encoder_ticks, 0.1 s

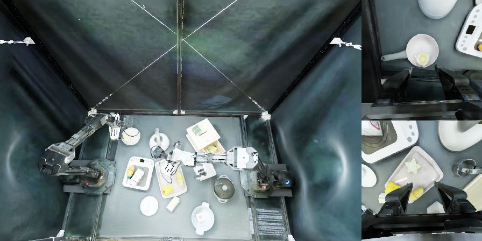R joints -7 27 -10 -1 63 22, 55 38 76, 4 15 -99, 89 -45 -3, 60. L joints 70 -12 41 -14 56 70, 246 343 92, 1 -23 -97, -99 -12 2, 61. Camera -219 -10 1237, 44 0 -90, 2 -100 1
1974,2359,1929,2036,2764,2297,60,2848,1914,2512,1889,2689,2844,61

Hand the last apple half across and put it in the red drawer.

1985,2395,1857,2029,2783,2282,61,2848,1914,2512,1889,2689,2844,61
